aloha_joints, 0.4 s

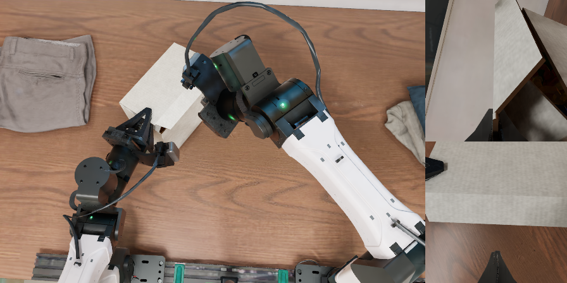R joints 42 102 103 -57 -11 -14, 321 69 276, 31 49 -81, 85 -53 0, 0. L joints -3 49 13 30 17 72, 310 190 230, 94 -32 -9, -19 -28 -94, 3. Camera 48 39 921, 29 2 -96, 6 -100 0
[-0.051, 0.850, 0.233, 0.521, 0.289, 1.255, 0.03, 0.725, 1.776, 1.798, -0.992, -0.186, -0.241, 0.00]

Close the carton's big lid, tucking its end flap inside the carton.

[-0.053, 0.860, 0.222, 0.536, 0.267, 1.282, 0.00, 0.730, 1.787, 1.807, -0.978, -0.174, -0.222, 0.00]
